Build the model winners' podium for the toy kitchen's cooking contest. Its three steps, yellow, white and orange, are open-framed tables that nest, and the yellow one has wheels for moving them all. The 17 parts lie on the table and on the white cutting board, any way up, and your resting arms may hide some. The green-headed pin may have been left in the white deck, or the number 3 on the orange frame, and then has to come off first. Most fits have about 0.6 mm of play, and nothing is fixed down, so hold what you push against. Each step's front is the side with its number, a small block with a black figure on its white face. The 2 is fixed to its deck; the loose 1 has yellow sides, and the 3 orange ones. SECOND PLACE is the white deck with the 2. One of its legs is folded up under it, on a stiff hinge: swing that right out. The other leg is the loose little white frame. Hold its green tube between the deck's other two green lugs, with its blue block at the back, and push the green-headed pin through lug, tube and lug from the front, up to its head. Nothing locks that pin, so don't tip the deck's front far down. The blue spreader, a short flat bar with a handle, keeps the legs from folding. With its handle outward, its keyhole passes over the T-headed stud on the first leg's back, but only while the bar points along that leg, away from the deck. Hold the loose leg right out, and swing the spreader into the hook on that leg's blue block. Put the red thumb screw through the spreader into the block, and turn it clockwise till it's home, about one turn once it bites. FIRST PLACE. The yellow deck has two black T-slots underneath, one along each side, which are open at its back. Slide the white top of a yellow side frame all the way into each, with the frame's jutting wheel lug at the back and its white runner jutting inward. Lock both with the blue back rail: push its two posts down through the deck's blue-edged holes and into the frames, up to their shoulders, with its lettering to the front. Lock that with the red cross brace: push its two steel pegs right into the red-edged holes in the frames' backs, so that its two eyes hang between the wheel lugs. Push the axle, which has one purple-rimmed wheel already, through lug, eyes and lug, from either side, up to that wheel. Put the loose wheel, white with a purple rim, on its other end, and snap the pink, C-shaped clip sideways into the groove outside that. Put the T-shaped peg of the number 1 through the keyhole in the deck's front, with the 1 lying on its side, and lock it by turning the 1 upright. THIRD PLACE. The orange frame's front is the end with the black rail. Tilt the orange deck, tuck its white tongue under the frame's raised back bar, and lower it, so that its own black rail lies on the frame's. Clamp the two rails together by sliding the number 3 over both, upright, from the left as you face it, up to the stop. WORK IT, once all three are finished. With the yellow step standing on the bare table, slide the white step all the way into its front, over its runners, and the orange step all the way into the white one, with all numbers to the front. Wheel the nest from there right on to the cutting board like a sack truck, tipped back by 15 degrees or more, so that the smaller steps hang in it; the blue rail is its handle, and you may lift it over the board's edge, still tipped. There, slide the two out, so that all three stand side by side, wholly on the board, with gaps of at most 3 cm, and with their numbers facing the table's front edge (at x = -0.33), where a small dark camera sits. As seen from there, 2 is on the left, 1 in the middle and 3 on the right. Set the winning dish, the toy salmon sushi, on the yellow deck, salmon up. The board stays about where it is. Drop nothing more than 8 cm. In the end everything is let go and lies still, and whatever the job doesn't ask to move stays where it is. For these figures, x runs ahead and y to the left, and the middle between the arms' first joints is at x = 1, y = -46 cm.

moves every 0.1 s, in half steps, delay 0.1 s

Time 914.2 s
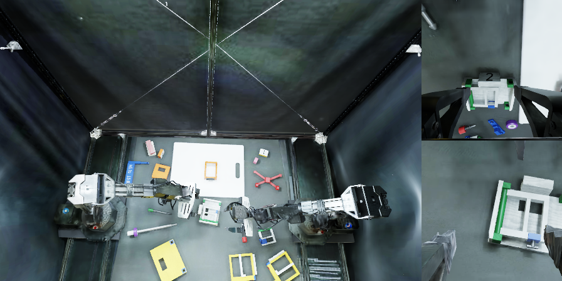C565 R518777294420560496495500600063 L490796311527596496483501402063

L497494500
L497494503
L499494502
L497494503
L497494500
L497494500
L497494500
L497494500
L499494502
L499494502
L497494500
L497494500
L496498502500500500500
L494502501500498503500
L493504499
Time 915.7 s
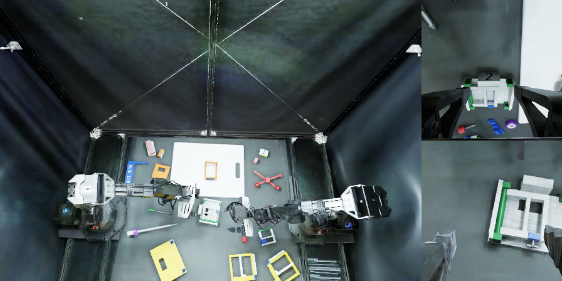C565 R518778294420560496495501600063 L490796312527596496483501401063

L494502498
L494498498
L495498496
L496498499
L495498496
L495498496
L495498496
L497496497
L497496497
L497496497
L494498498
L496498499
L496498499
L497498497
L497496497
L496498499
L496500499
L497496497
L497498497
L491510495497500503500
L485524496498500506500
